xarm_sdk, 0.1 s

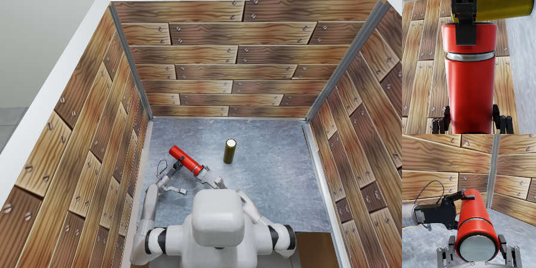R 400 65 147, 66 75 9, 74 -67 10, 68. L 476 164 153, 72 -67 16, 17 -5 -98, 66. Camera -104 47 1302, 56 0 -83, -3 -100 -2
right.set_servo_cartesian([399.8, 64.9, 146.5, 47.7, -82.0, -179.5])
right.set_gripper_position(824)
left.set_servo_cartesian([476.0, 164.1, 152.9, -80.9, 4.3, -132.2])
left.set_gripper_position(797)

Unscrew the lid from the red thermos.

right.set_servo_cartesian([399.8, 62.8, 144.7, 57.4, -80.3, -189.1])
right.set_gripper_position(515)
left.set_gripper_position(515)
